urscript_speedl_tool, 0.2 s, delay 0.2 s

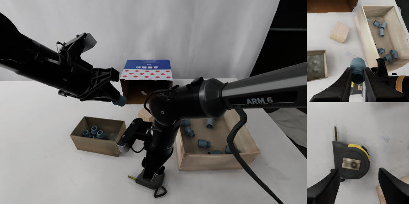R 2 409 234, -12 99 4, 37 1 93, 56. L -104 224 302, 51 75 43, 86 -42 -29, 18. Camera 482, -1 63 77, 100 1 0

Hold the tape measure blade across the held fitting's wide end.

speedl(in_tool([-0.133, 0.201, -0.119, 0.00, 0.18, -0.24]), a=5) # right
rq_move(148) # right
speedl(in_tool([0.006, -0.179, 0.165, 0.69, -0.72, -0.09]), a=5) # left
rq_move(255) # left
